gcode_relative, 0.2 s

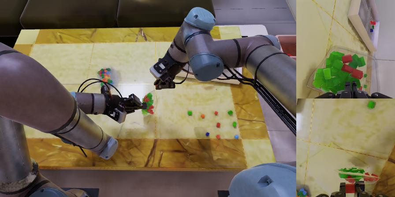R 430 -4 190, -9 38 -92, -97 -24 -1, 16. L 384 56 106, 21 -84 -50, 12 -49 87, 4. Camera 1 -1 857, 49 5 -87, 2 -100 -4

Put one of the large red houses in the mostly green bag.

T1 G91 G1 X-0.7 Y1.5 Z-1.2 A0.0 B0.0 C0.0 S0.0
T2 G91 G1 X0.0 Y0.0 Z0.0 A0.0 B0.0 C0.0 S0.0
